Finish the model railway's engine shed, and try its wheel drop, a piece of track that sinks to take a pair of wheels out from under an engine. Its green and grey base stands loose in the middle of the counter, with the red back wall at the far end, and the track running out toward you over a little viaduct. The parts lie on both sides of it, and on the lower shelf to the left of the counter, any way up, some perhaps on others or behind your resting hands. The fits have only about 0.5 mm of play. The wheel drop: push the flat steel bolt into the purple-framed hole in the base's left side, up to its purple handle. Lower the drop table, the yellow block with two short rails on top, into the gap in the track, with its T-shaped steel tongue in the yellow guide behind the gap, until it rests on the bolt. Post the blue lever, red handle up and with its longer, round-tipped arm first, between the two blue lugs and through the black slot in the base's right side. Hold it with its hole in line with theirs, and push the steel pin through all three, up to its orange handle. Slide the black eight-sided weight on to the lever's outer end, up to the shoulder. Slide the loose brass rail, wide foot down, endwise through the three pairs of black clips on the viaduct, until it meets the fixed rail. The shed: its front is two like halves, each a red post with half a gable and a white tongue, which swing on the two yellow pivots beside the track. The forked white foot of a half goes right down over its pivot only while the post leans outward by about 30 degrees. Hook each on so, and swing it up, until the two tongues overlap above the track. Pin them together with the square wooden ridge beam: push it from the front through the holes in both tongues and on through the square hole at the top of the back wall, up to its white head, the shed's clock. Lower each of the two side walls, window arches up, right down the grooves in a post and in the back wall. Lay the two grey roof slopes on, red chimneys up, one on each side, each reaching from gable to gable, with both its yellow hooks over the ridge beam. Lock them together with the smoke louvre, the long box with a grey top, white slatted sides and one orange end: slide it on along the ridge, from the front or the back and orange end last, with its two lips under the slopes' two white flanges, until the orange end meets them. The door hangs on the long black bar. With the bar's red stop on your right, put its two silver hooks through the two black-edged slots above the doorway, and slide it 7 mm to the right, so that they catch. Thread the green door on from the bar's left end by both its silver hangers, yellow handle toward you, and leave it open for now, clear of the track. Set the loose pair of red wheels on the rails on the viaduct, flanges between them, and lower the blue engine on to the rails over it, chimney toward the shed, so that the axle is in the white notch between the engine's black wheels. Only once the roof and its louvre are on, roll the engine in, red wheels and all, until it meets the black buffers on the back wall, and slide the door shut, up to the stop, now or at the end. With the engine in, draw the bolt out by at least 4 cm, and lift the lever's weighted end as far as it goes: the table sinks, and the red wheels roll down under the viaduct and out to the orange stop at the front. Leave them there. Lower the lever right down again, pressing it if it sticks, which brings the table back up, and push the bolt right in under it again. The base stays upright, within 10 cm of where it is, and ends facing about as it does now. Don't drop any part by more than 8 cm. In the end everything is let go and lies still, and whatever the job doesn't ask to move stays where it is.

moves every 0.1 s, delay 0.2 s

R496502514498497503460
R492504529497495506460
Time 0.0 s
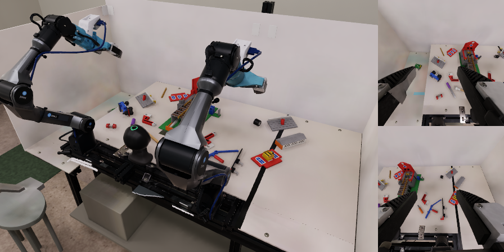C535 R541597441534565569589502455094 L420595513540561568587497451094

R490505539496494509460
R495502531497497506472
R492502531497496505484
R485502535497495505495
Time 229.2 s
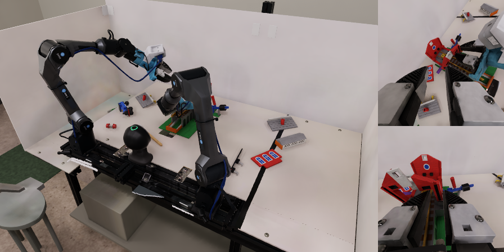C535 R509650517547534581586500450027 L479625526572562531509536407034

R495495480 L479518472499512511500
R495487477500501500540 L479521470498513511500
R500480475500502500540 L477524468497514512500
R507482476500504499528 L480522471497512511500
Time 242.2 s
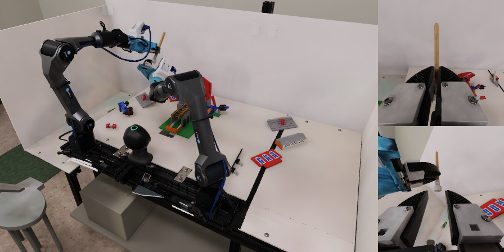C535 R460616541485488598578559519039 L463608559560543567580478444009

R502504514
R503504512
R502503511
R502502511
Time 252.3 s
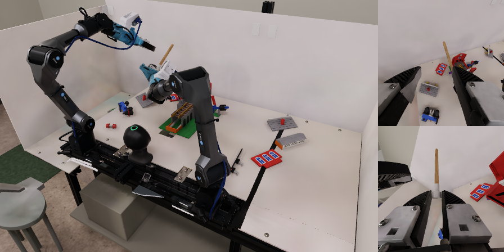C535 R465618528491502600570571505022 L456598542564554555565500424070

R504506472494501508490
R505507472494501509490 L506515498496504501460
R506509467494501510490 L513529496493507502460
R507511460493500512490 L518540494491511503460
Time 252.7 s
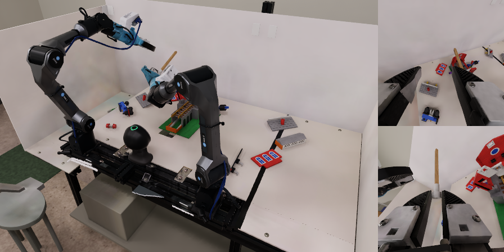C535 R466619518491508599563577500022 L456598542564554555565500424070

R505509471494500509490 L515536494491509502463
R505510472494500509490 L515537492491509501475
R505512468493499509490 L516538490490510500493
R506515461492498511490 L518543488489511500500
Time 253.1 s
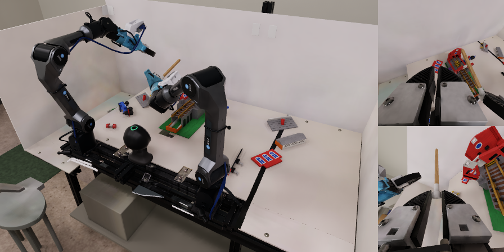C535 R469621507491513599554584494022 L460606541567558546559497419007

R504512472493499508490 L514534490491509500500
R503514471493498508490 L513533489491509499500
R503517467492497508490 L515534488490510498500
R504521461491495509490 L517540485489511497500
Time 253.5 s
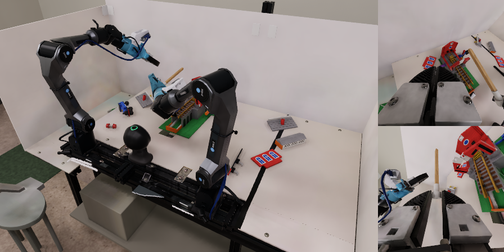C535 R472623495489517598544589489022 L465617539571562533550488414000

R502518472493496507490 L513531487491509498500
R502520481494496505490 L513532487491508496500
R504522487495496504490 L516534486490509494500
R504524488495496504490 L517537485489510492500
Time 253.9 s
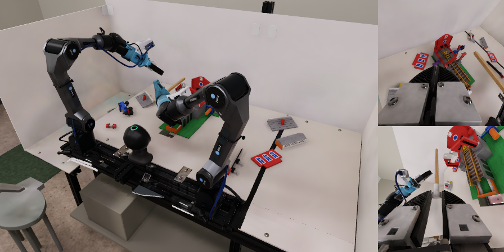C535 R474627485484522596537592485022 L469627536575563520541479411000

R503523496496496502490 L516537486489508491500
R503520504497498501490 L514533488490506490500
R503517508 L513527490492504491500
R502518508 L511522492494503492500
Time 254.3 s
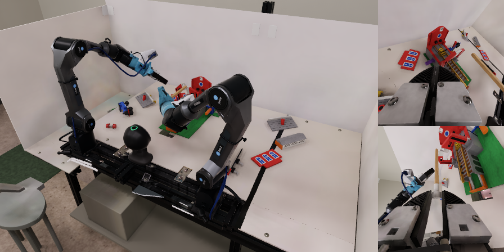C535 R476632482481525595533593483022 L474637533580559509534468411000

R501516505 L508516493495503493500
R500512503 L508512493496502495500
R499508501 L509509494497502497500
R500507501 L509508494497501498500
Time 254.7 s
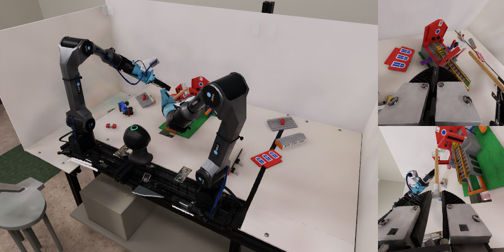C535 R477636484480525595532593482022 L477645532585553504528461413000

R500507501 L509508493498502498500
R500507501 L510508494
R499505500 L509508495
R499503500 L508508495
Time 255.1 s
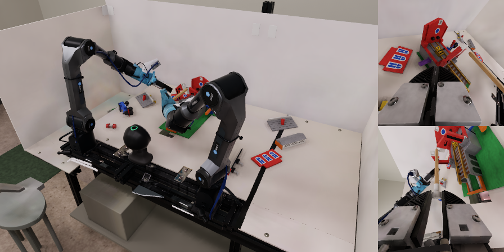C535 R477636484480525595532593482022 L479647532586551502527458413000

R500502500 L506506496
L504504497
L503503497
L502503496
